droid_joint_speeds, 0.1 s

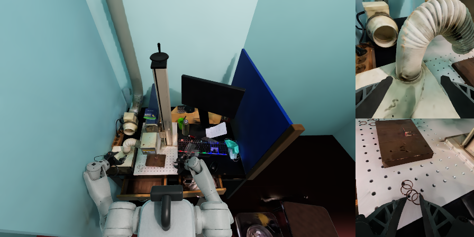R joints -84 -71 69 -101 -21 37 58, 424 -8 12, 34 62 -71, 90 -42 7, 26. L joints 90 -66 -126 -99 15 39 -72, 460 400 126, 75 -31 -58, -38 -92 0, 82. Camera -84 -59 1163, 66 2 -76, 0 -100 -2

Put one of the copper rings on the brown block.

[0.01, -0.01, 0.00, 0.01, 0.00, 0.00, 0.00, 0.69, 0.00, 0.00, 0.00, 0.00, 0.00, 0.00, 0.00, 0.00]
